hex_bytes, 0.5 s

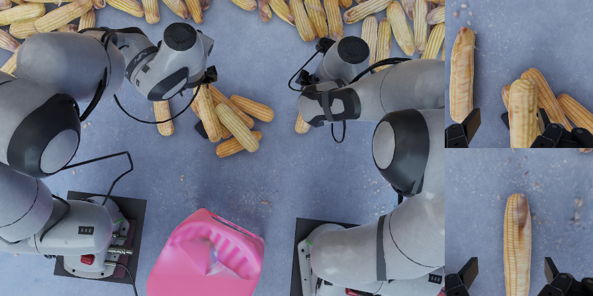R 283 1202 357, 0 100 3, 94 1 -35, 84. L -83 1158 352, 2 100 -2, 96 -1 30, 74. Camera 1304, 0 99 15, 100 0 0

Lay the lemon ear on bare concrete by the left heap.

7FF80973B8017F58020C17D787F8458077CC7F2283
